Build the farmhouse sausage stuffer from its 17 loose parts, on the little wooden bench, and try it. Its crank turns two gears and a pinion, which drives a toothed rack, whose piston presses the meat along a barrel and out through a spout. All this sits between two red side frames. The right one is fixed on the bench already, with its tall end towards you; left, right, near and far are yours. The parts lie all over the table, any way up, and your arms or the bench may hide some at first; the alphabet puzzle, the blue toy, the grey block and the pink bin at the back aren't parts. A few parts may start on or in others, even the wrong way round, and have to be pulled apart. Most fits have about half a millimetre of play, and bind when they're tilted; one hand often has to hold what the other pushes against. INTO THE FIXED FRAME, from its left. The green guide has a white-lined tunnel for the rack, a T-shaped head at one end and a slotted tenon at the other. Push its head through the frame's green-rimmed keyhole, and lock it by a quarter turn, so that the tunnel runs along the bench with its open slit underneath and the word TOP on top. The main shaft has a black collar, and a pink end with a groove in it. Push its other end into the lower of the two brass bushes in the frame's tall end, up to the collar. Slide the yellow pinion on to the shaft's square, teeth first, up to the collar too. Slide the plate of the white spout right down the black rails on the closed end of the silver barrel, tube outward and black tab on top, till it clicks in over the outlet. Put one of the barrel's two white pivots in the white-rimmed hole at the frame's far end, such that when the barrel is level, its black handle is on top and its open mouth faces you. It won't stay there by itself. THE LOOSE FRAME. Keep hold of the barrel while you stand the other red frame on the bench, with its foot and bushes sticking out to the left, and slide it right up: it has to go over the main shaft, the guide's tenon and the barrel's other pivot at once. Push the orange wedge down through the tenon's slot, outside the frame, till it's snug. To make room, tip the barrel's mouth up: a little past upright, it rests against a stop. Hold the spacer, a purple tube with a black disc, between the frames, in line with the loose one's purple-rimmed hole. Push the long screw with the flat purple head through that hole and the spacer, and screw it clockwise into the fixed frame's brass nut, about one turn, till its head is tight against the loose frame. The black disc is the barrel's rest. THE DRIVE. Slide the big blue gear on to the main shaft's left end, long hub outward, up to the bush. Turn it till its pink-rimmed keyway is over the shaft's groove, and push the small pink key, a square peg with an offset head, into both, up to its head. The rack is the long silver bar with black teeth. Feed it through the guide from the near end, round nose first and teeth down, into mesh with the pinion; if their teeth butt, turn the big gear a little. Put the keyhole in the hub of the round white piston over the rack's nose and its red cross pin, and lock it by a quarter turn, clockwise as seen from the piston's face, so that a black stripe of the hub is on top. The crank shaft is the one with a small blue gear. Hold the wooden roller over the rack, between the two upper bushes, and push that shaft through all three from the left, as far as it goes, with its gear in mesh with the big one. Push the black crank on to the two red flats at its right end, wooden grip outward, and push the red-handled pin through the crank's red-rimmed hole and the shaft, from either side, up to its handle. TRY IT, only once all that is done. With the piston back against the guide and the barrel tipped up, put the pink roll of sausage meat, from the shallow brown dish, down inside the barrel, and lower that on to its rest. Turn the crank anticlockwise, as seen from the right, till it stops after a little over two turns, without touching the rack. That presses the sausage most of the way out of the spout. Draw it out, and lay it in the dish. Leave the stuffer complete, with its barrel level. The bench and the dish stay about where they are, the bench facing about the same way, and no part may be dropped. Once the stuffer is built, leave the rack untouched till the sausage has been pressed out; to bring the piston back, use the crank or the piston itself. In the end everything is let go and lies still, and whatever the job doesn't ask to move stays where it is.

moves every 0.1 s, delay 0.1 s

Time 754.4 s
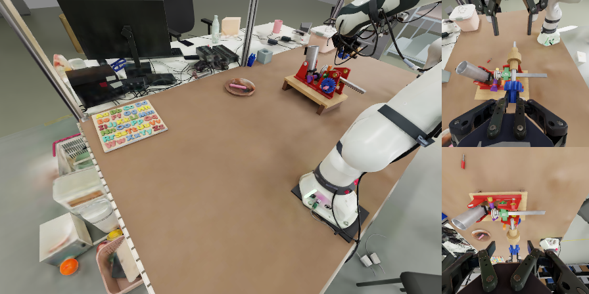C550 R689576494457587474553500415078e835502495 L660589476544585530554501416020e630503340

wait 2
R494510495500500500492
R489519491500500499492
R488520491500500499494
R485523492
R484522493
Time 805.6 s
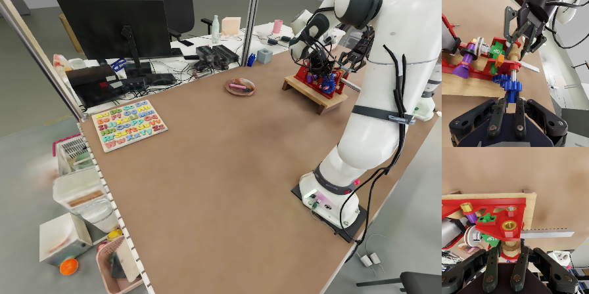C550 R681619489457587474553500415044e807501496 L656617473571569489544444430020e597514375

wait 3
L499501499
L499501498
L499501498
L499501498
L499501498
L499501498
L499501498
L499501498
L499501498
L499501498
R500500499500501499517 L499500499497501499490
R500500499500501499517 L500500499494501497490
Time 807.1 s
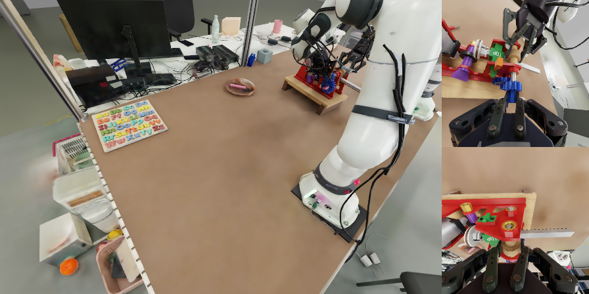C550 R681619489457587474553500415044e807501496 L658617474570571490545446429020e598514375

R500500499500501500517 L500500499494501497490
R500500501500501500510 L500500499495501497490
R507489508 L499500499496501497490
R512477512 L499500499497500498490
R518468515 L499499499497500499490
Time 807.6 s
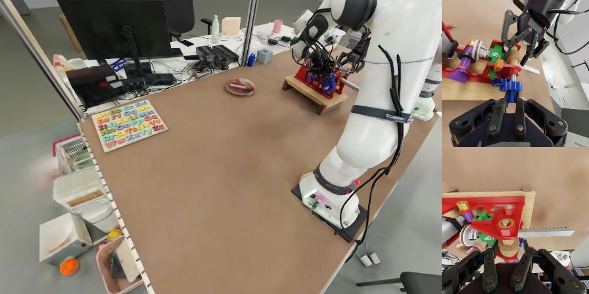C550 R680619487458587474553500415061e807502496 L659617475571569488544443430020e597515377

R522463516 L500499499497500499490
R525467514
R527472512 L500500499
R528478510
R527482510 L500500499
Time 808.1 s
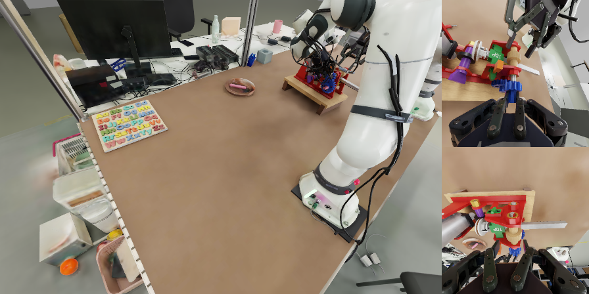C550 R681609491456586474552501415061e814501497 L659617475571569488544443430020e597516377

R525485509
R524487509 L500500499
R522489509
R521492508 L501500500
R519494507 L502500500
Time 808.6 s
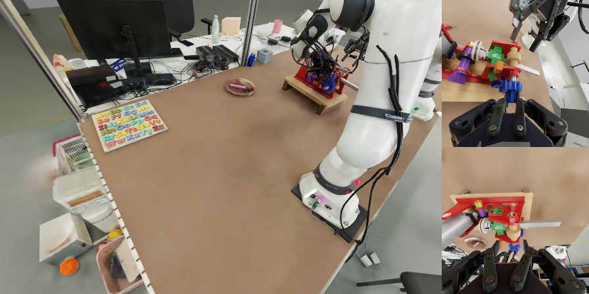C550 R684605492456586474552501415061e819500497 L660617475571569488543443430020e597516378

R518496506 L503500501
R518497506 L503500501
R518497506 L503500501
R518497507 L503500501
R517497507
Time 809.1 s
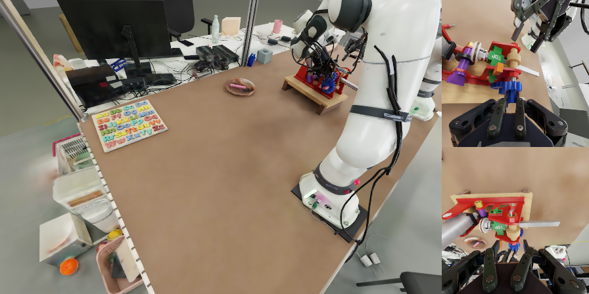C550 R684604492456586474552500415061e820500497 L661617476572569487543442431020e597517379

R517497507
R517496507
R517496507
R517496507
R517497507
R517497507
R515496505
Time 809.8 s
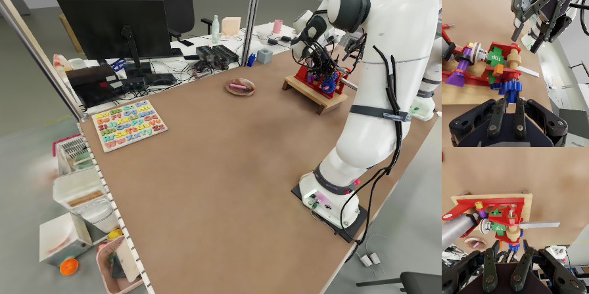C550 R685605492457586474552500415061e820500497 L662617476572568487543441431020e597517379

R513496504
R512496503
R511497504
R511497504
R510497504
R510497504
R510497504
R510497504
R510497504
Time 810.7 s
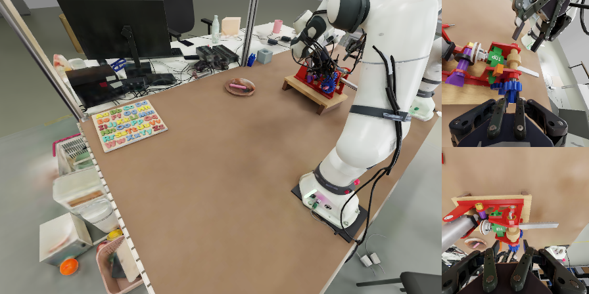C550 R686604492457586474552500415061e822501497 L662617476572568487543441432020e597517379

R509496503
R507497502
R504498501
R502500500
hold
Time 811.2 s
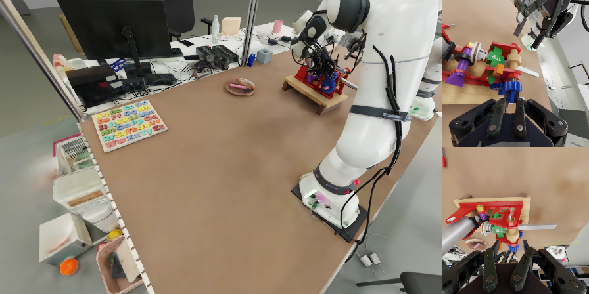C550 R689603493457586474552500415061e824501497 L662617476572568487543441432020e597517379

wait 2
L500500500
L501500500
L503500501
L504500502
L506500503
L507500504
L509500505
L511500506
L511500506
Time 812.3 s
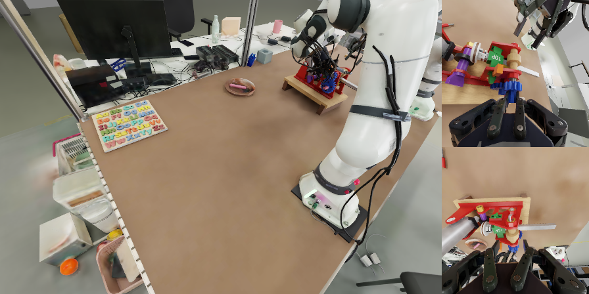C550 R689603493457587474552500415061e824501497 L662617476571569486543441432020e597517380

L510500506
L507500504
L504500502
L504500502
L503500502
L503500502
L503500502
L503500502
L503500502
L503500502
L503500502
L503500502
L503500502
L503500502
L503500502
L503500502
L503500502
L505500502499499498490
L506500503497499498490
L507500504495499497490
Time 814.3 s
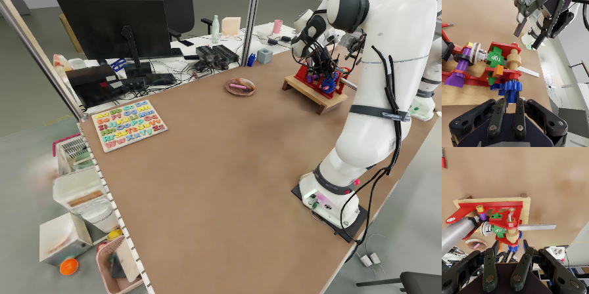C550 R689604493457587474552500415061e824501497 L662617476571569486543441432020e597518380

L508500505494500496490
L508500505498500498490
L508500505502500501490
L507500504505500504490
L506501504508500506490
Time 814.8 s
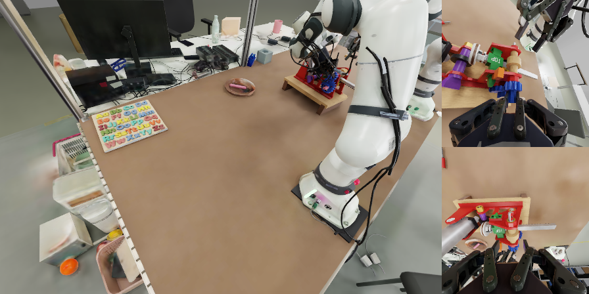C550 R689604493457587474552500415061e824501497 L664617477573566483541437434020e596519382

L506501504510500507490
L507501504511499507490
L507501504507499505490
L507500504503499502490
L507500504501499500490
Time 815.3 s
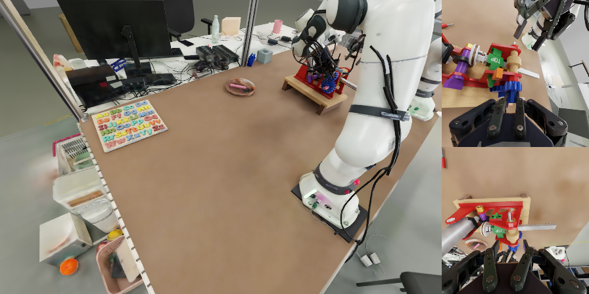C550 R689604493457587474552500414061e824501497 L664617477571569485543441432020e597518381

L507500504
L505500503
L503500501
L501500500
L499500499
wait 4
R508503512500502499475
R517506524501505498475
R525509535501508497477
R525507529500506497487
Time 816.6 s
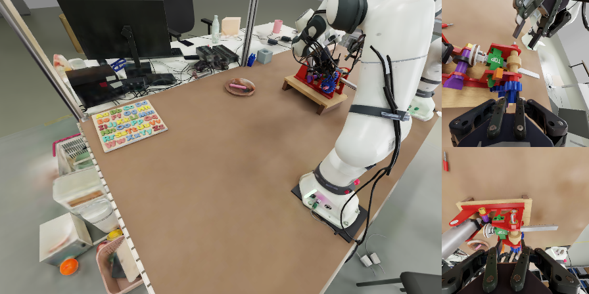C550 R690605497457587476550500413044e825501497 L664617477571569485543441432020e597518381

R529506529500507498500
R532505530500507498500
R537506534500508498500
R532504526500507498500
R533504526500507498500
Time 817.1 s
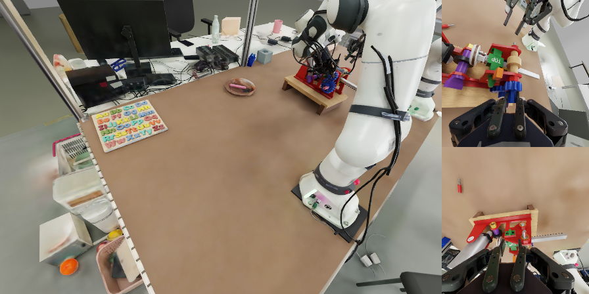C550 R697608510458589480541499409035e828501497 L664617477571569487544441432020e597518380

R533504527499507498500
R536506532499508497500
R531504525499507498500
R531504526500507498500
R532505527500507498500
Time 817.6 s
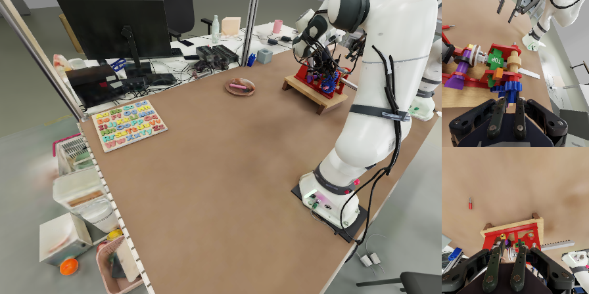C550 R706611522459590484532498405035e833501496 L664617477571569487544442432020e598517380

R535507532500508498500
R530505524500507498500
R530505525499507498500
R531505526499507498500
R534506531499508498500
